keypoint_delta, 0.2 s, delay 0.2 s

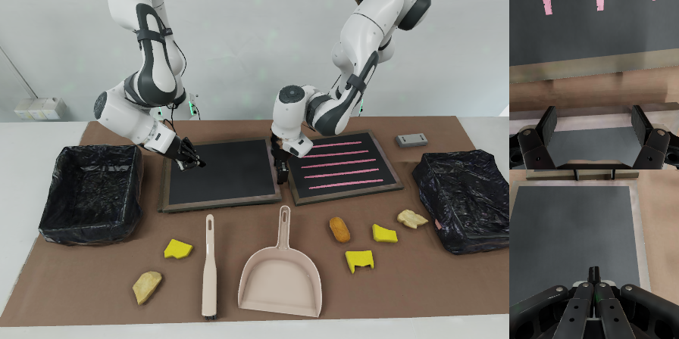R -172 752 587, 61 79 8, 12 1 -99, 0. L 86 851 618, -4 100 -5, 8 -5 -100, 81. Camera 889, 0 80 60, 100 0 0

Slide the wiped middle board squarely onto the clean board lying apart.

R500500500501500496500500505 L492511496492504513492496504
